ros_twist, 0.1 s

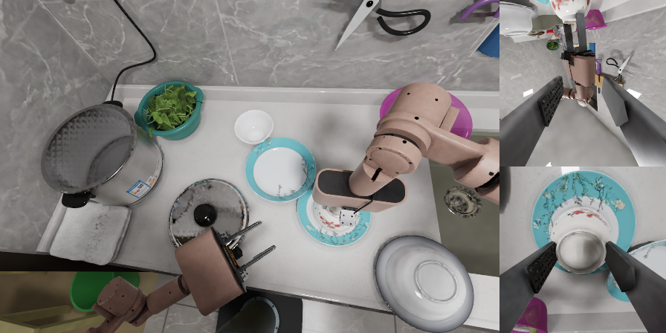R 416 -235 77, 7 0 -100, 4 100 0, 61. L 306 -65 161, 58 -79 18, 78 61 14, 50. Camera 244 -120 684, 38 19 -91, 15 -98 -14

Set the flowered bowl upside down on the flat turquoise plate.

right_twist: {linear: {x: -0.004, y: 0.006, z: 0.005}, angular: {x: 0.00, y: 0.00, z: 0.00}}
right_gripper: {position: 0.077}
left_twist: {linear: {x: 0.000, y: 0.000, z: 0.000}, angular: {x: 0.00, y: 0.00, z: 0.00}}
left_gripper: {position: 0.050}
